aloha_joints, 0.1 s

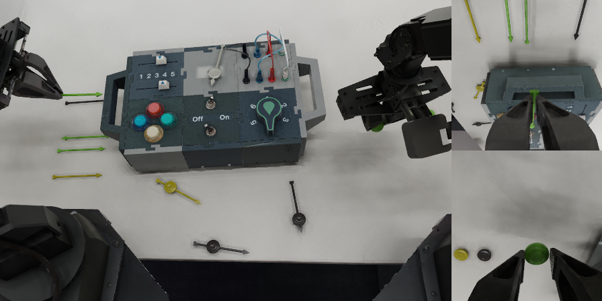R joints 25 1 48 -1 39 -169, 236 -176 106, 2 1 -100, -27 96 1, 22. L joints 29 5 35 -25 65 -49, 275 352 149, 0 -43 -90, 100 2 -1, 2. Camera -105 6 706, 44 9 -90, 3 -100 -8
[0.503, 0.081, 0.612, -0.436, 1.143, -0.862, 0.04, 0.438, 0.011, 0.844, -0.015, 0.689, -2.945, 0.32]

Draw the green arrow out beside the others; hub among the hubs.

[0.558, 0.180, 0.522, -0.420, 1.139, -0.835, 0.00, 0.321, 0.080, 0.845, -0.017, 0.631, -2.922, 0.28]
